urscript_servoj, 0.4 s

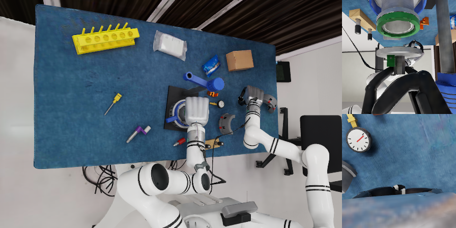R joints 69 -97 17 -70 22 76 -72, 488 -288 50, 1 3 -100, 91 -41 0, 18, tips -9 99 115, -28 115 144, -26 72 85, -38 80 64, -56 81 57. L joints -65 -85 -26 -120 6 76 35, 409 15 194, -3 -87 -50, 100 -5 2, 19, tips 22 97 108, 48 121 135, 41 79 83, 54 82 67, 68 86 54. Camera 345 507 967, 6 -42 -91, -1 -91 42
servoj([1.2089, -1.7014, 0.2910, -1.2191, 0.3817, 1.3236, -1.2589]) # right
rq_move(208) # right
set_thumb([-0.009, 0.099, 0.115]) # right
set_index([-0.028, 0.115, 0.144]) # right
set_middle([-0.026, 0.072, 0.085]) # right
set_ring([-0.038, 0.080, 0.064]) # right
set_little([-0.056, 0.081, 0.057]) # right
servoj([-1.1371, -1.4791, -0.4462, -2.0875, 0.1077, 1.3307, 0.6157]) # left
rq_move(204) # left
set_thumb([0.022, 0.097, 0.108]) # left
set_index([0.048, 0.121, 0.135]) # left
set_middle([0.041, 0.079, 0.083]) # left
set_ring([0.054, 0.082, 0.067]) # left
set_little([0.068, 0.086, 0.054]) # left

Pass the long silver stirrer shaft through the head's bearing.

servoj([1.2032, -1.6407, 0.3123, -1.3242, 0.3857, 1.3378, -1.2309]) # right
rq_move(255) # right
rq_move(255) # left
set_thumb([0.022, 0.097, 0.109]) # left
set_index([0.047, 0.120, 0.135]) # left
